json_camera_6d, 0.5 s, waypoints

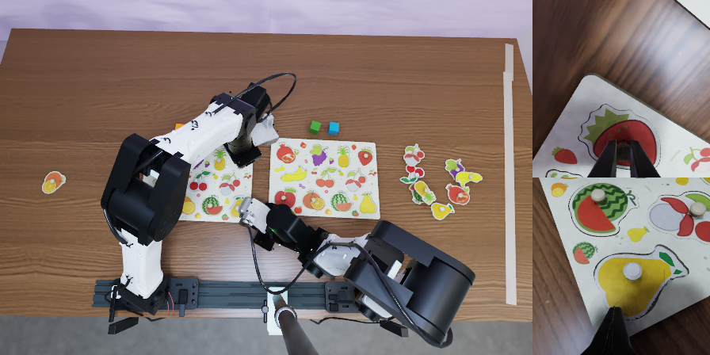R -47 103 779, -71 -18 69, 46 -86 25, 0. L -64 -56 822, -1 28 96, 52 82 -23, 11. Camera 795, 1 -29 -96
{"right": {"position": [-0.047, 0.103, 0.779], "rotation": [-0.543, -0.486, -0.685, 0.456, -0.855, 0.246], "gripper": 0.000}, "left": {"position": [-0.064, -0.056, 0.822], "rotation": [0.853, -0.499, 0.152, 0.521, 0.821, -0.233], "gripper": 0.011}}

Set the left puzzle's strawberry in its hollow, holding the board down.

{"right": {"position": [-0.037, 0.115, 0.791], "rotation": [-0.591, -0.504, -0.630, 0.454, -0.853, 0.257], "gripper": 0.000}, "left": {"position": [-0.064, -0.056, 0.822], "rotation": [0.853, -0.496, 0.161, 0.521, 0.822, -0.231], "gripper": 0.024}}
